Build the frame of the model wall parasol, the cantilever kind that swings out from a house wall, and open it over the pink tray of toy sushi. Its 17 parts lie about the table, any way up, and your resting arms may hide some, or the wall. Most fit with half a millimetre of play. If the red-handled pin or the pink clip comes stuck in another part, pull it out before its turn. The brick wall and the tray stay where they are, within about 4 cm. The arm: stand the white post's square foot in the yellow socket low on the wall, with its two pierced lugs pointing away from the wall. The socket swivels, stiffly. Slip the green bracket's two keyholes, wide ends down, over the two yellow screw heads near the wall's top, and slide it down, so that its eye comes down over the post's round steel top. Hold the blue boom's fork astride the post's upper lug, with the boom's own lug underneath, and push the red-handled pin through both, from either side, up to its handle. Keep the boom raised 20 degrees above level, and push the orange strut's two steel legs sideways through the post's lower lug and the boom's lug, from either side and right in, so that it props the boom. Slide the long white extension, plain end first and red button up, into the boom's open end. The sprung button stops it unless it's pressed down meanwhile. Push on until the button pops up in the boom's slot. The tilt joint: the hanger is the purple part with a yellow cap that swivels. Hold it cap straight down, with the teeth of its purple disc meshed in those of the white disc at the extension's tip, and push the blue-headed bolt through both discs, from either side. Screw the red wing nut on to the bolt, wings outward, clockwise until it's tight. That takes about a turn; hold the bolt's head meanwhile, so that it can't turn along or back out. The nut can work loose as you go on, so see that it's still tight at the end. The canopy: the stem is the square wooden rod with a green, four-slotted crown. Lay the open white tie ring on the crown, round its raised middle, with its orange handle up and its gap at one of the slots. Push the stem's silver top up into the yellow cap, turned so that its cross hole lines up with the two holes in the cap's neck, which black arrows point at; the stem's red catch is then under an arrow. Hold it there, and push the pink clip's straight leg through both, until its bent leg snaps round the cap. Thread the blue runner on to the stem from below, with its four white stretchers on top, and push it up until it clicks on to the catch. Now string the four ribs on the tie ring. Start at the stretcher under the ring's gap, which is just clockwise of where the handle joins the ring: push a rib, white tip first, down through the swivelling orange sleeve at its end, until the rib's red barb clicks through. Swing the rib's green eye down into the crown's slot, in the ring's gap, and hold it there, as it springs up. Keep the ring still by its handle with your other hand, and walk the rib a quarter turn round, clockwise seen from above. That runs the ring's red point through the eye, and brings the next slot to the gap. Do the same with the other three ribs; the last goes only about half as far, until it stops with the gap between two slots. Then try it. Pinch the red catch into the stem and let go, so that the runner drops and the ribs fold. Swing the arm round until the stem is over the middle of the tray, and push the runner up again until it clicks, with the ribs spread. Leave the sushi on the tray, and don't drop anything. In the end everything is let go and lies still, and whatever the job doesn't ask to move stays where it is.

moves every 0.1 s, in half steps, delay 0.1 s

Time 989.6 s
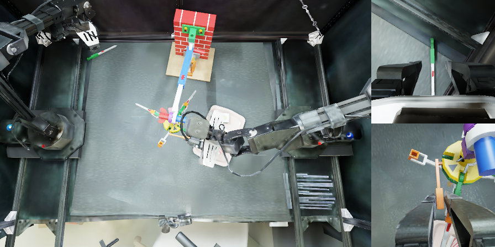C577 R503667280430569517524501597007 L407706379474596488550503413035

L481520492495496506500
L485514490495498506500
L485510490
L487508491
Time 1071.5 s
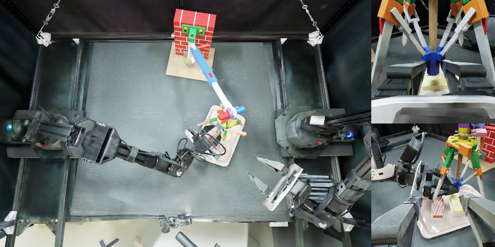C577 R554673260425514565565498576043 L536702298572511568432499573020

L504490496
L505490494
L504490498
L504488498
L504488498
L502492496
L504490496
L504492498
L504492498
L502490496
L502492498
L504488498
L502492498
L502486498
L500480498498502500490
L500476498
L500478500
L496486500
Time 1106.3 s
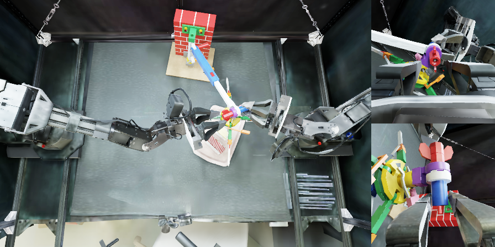C577 R544654300410527535486407534018 L530655294595502532473559576036

R485502488
R491500489
R495500493
R500502498500500500490
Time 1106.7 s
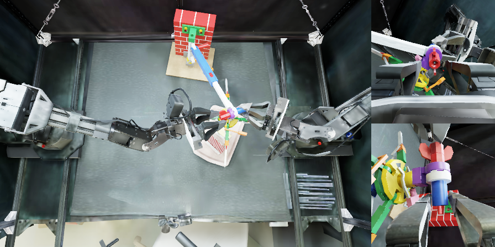C577 R543654300411526537487407535018 L530655294595502532473559576036

R504502502498502500490
hold
hold
hold
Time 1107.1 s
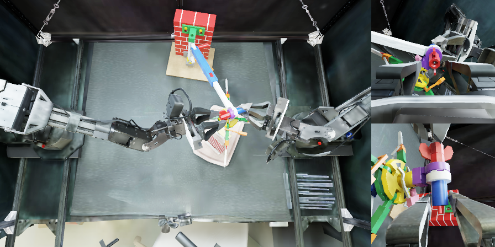C577 R543654300411526538487407535018 L530655294595502532473559576036

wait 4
R500502500500500500518
R500502500500500498518
R500502502500500500515
hold
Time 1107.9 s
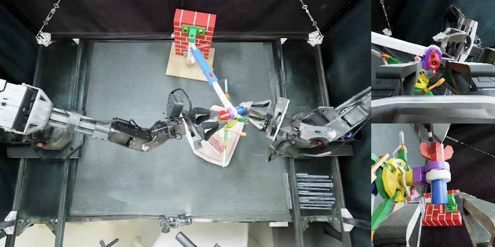C577 R543654299411527537487408536034 L530655294595502532473559576036

hold
R501502506
R501502506
R502502504
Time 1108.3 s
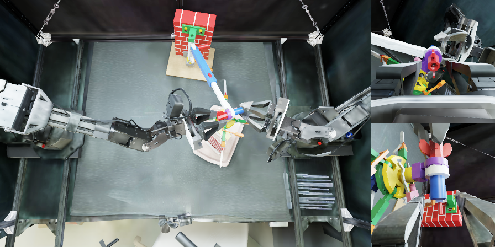C577 R543654299411526536487408536034 L530655294595502532473559576036

R500502504
R500502504
R500502504
R500504504
R500502504
R500504504
R502504504
R502504504
R502504504
R500504504
R500502504
R502504504
R502504504
R500504504
R502502504
R500504504
R500504504
R502502504
R502502504
R502504504
R500504504
R500504504
R500504504
R500504504
R517496494 L483500492
R530490483500500500500 L463498484
R541486476 L450498479
R542486480 L448500474
R537492488 L452504479
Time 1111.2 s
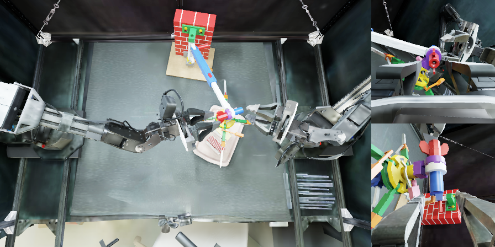C577 R549652295410526536488408537034 L524654292594501533473560576036

R525496495 L465506486
R518496498 L471506487
R516496502 L473506487
R516496498 L475506487
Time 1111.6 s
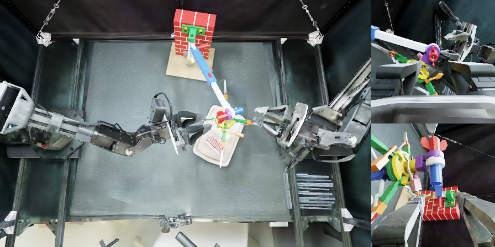C577 R552651294410526536488408536034 L519654291594501533473560576036

R514494498 L479504486
R512496497500502498500 L479508488
R510496497 L479508486
R512496499 L479508486
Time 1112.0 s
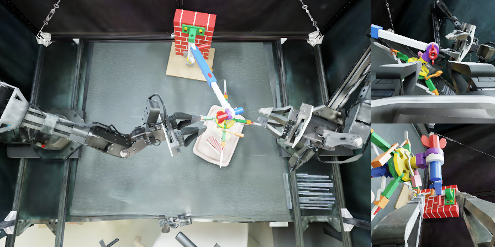C577 R555650293411527536487408537035 L516654289594501533473560575036

R508498499 L485508490
R504500500 L491508493
L494510495
L494512495
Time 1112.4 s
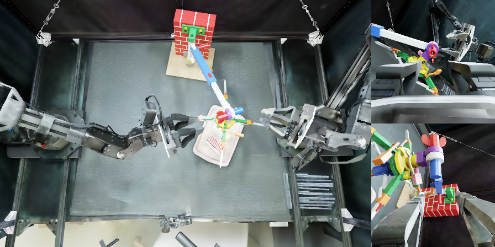C577 R556650293411527536487408537035 L514654289594501533473560575036

L496508496
L497508494
L497506494
L497506494
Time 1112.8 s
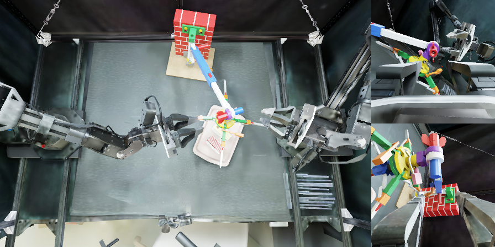C577 R556650293411527536487408536035 L514654288594501533473560575036

L496506496
L498504496
L498506496
L498506496
L498504496
L499506494
L498506496
L498506498
L498504496
L498504496
L498504498
L500504496
L498504498
L498506498
L498506496
L500504498
hold
L498504498
R502494504503504492506 L494476499500500496500
R501486506504510484506 L488450503497500490500
R501480508504514478509 L479428504496500485500
R499478508503514476506 L475422503496500483500
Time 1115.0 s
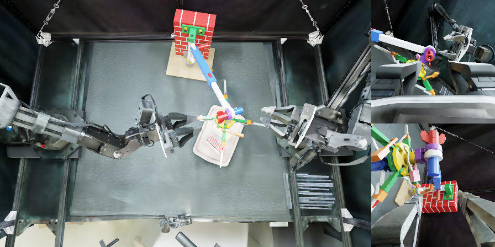C577 R556648294415532541482408535042 L512647289594497533476562575036

R499478508502512478500 L477432506496500485500
R499478508501510476506 L475432505496502485500
R498476504499508474506 L471434507496502485500
R498474504499508472500 L469430507496502483500
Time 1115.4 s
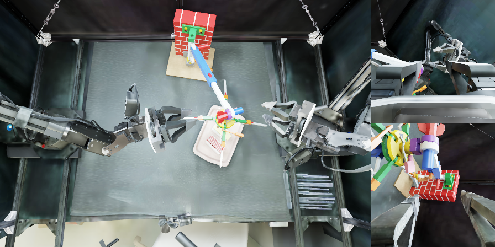C577 R556645296424543548471411535050 L507633290594488533483566573036

R496472502497508472506 L467428509496500483500
R494470499495506471505 L464432512494500483500
R492470499493504473500 L465434510496500483500
R490464499491500473506 L463436510496500485500
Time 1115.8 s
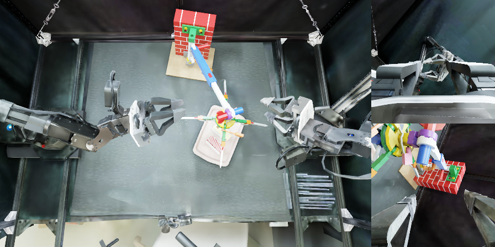C577 R555640297435557551457418537055 L501620292592479534490570571036

R486462497491498473506 L461438510496500485500
R484458496489498473500 L461438510496500485500
R478460496489494475500 L459440510496502485500
R474460495489490475500 L457442511496500485500
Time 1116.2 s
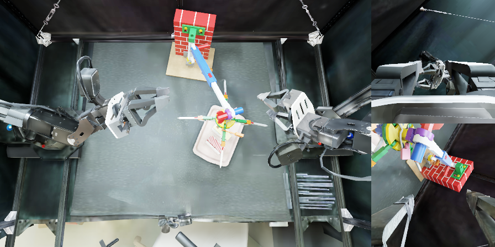C577 R552634297447569549443428540060 L493606295589470535498573568036

R472460495488490477500 L457446511496500485500
R470464501488488477500 L457448511496500485500
R470470503488486477500 L455450511498502486500
R467472505490484479500 L457452511498502486500
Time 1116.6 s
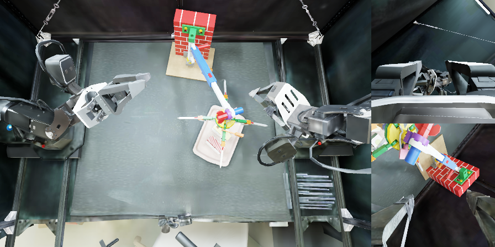C577 R546630297457580542429441539060 L483595298585461536507575565036

R465478506490482479500 L455454509496502485500
R463482508490480479500 L455458511496500485500
R464486512490482479500 L454458513495500487500
R464492514490480481500 L453460511495502487500
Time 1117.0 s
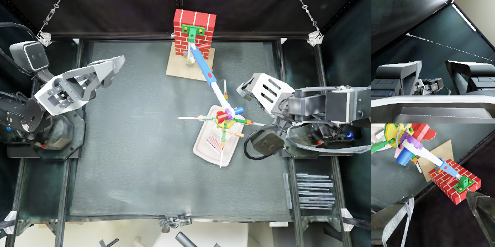C577 R540628300467587535418455534060 L472584301579453538516576563036

R464496516490480481500 L453464511497502488500
R466500520492480483500 L452466513497500488500
R467504523490478483500 L451466511497500488500
R467508525490478483500 L451470509497502488500
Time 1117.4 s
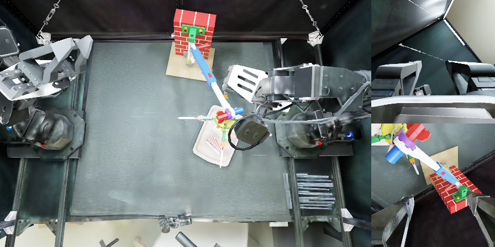C577 R533630305476593528409469527060 L460575305574445540524576560036

R469508527488478483500 L453472511497502488500
R471516529488478483500 L451474511497502488500
R472520535486476482500 L450474513497502488500
R477516532485478486500 L461480508499502490500
